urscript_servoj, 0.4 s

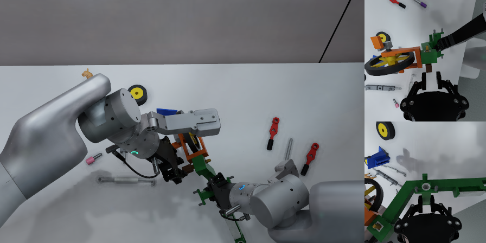R joints 120 25 -126 -117 -127 -34 -16, 380 15 145, 32 35 -88, -78 -42 -46, 16. L joints -117 45 113 -99 -70 52 -47, 407 90 234, 1 -42 -91, -97 -24 10, 22. Camera 110 81 1052, 44 0 -90, 1 -100 0
servoj([2.0884, 0.4310, -2.2003, -2.0385, -2.2138, -0.5850, -0.2802]) # right
rq_move(198) # right
servoj([-2.0447, 0.7916, 1.9702, -1.7273, -1.2295, 0.9122, -0.8243]) # left
rq_move(176) # left

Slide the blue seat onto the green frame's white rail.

servoj([2.1510, 0.5723, -2.3002, -2.1097, -2.3082, -0.5072, -0.3182]) # right
rq_move(255) # right
servoj([-2.0857, 1.0072, 1.9952, -1.8215, -1.2546, 0.8763, -0.6845]) # left
rq_move(8) # left
